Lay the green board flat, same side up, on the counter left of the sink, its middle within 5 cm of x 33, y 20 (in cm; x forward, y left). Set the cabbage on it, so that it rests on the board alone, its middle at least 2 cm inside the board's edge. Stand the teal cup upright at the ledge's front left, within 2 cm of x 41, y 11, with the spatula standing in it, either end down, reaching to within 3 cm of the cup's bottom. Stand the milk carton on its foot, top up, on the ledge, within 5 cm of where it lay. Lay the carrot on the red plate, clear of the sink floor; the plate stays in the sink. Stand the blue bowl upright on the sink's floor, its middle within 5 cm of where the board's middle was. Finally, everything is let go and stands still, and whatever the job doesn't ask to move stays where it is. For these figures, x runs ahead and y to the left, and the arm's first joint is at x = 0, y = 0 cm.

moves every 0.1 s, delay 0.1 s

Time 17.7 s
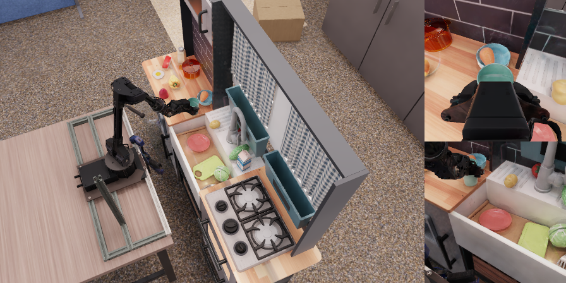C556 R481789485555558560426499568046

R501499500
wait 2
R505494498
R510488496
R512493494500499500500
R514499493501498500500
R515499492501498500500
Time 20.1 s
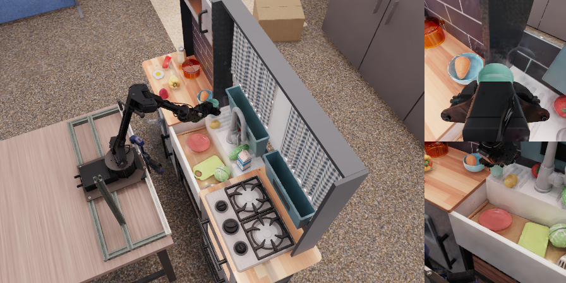C556 R501786481535559573410501543046

R503505499
R502507499
R502507499501499500500
R502504499501499500514
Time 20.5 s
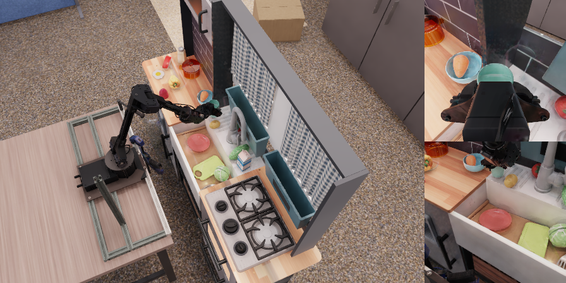C556 R502788481534559573409500542046

R501501499501500500508
R501500499501500500506
R502500498
hold
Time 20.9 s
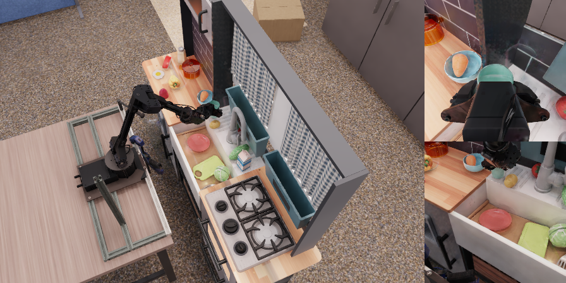C556 R502788481534559574409500542053

hold
hold
hold
hold
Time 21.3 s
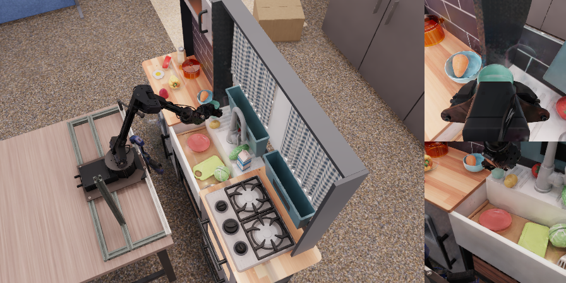C556 R502788481534558574409500542053

hold
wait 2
R498491498
R497482494
R493481485
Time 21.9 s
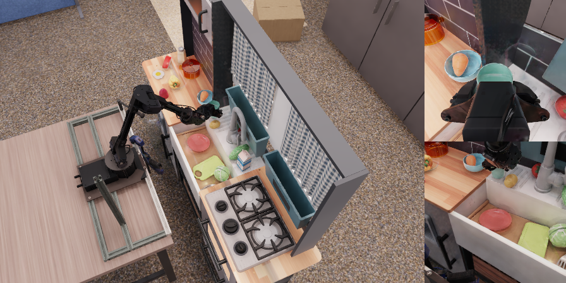C556 R502787480533559574409499541053

R491478478
R490484475499504500500
R491486476498507499500
R492491486494512498500
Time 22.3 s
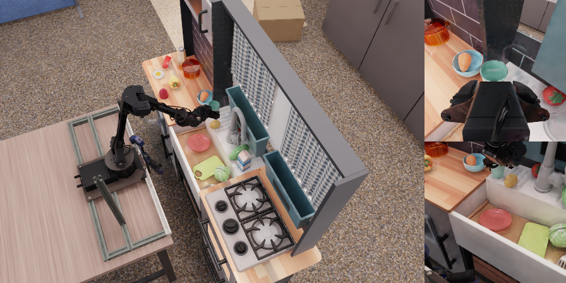C556 R498781472535558573410500543053

R494496494490516497500
R494497498489515497500
R491498500489512498500
R493497498489512499500
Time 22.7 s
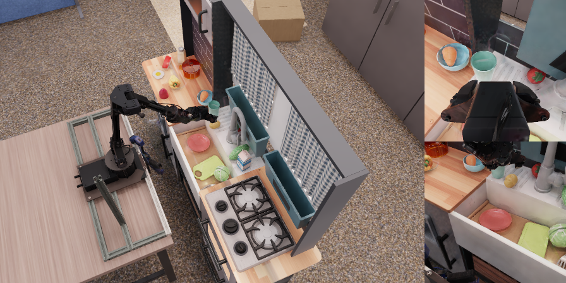C556 R498780467551566555422509562053

R494496498488513499500
R494497498489514501500
R493498497489513503500
R492504492488513506500
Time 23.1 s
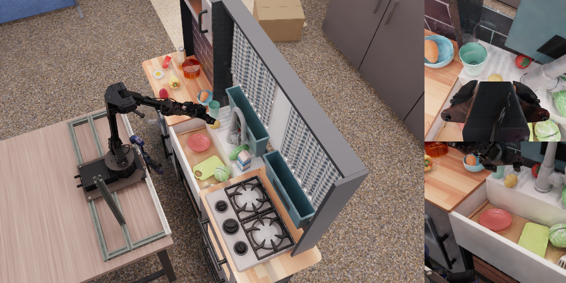C556 R497781464560574530437520575053

R492508490490514507500
R494509485491513508500
R495510480491513510500
R494513478490513511494
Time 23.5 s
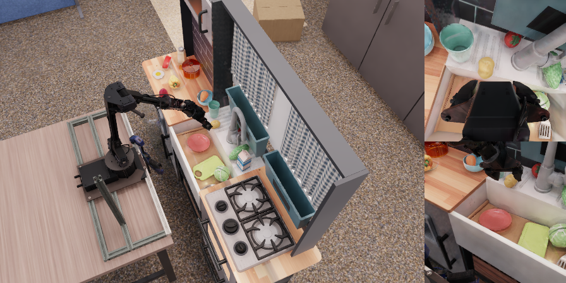C556 R494784457554584506451526583053

R493513480490513511494
R493513479490514511490
R493512479491514512493
R493512479492514513491
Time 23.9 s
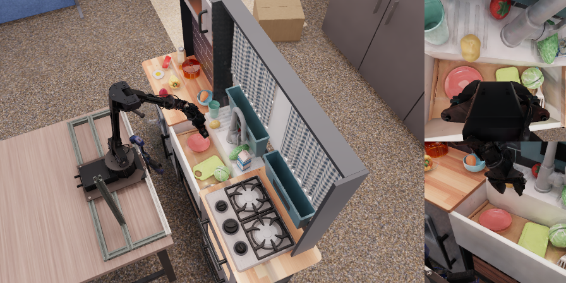C556 R492788451541590488461530587043

R494512480492514513494
R494511480493514513492
R493511480493514514495
R493511480494515514493
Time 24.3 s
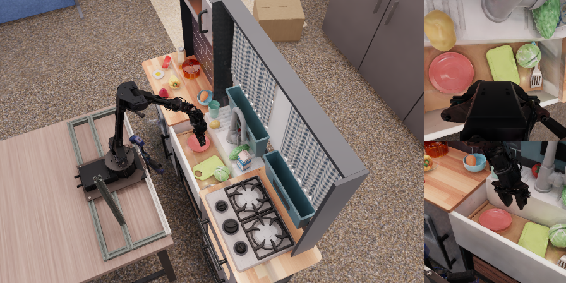C556 R489793442518594471474533591032

R494511481495514514495
R494512480496514515493
R494512480497515514495
R494514479497515515495
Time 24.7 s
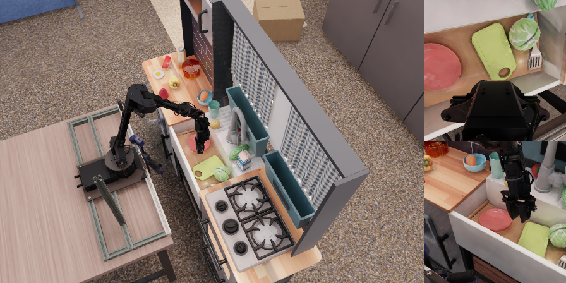C556 R487798435493594466486533593023

R494514480498515515500
R494515480499516515500
R494515480499515515500
R496509487499509509500
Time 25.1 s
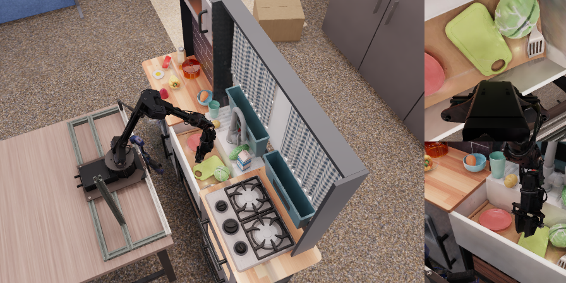C556 R485804428469590469499532595021

R497507489499508508500
R496507490499509509500
R496508490499509509500
R496506491500507507500
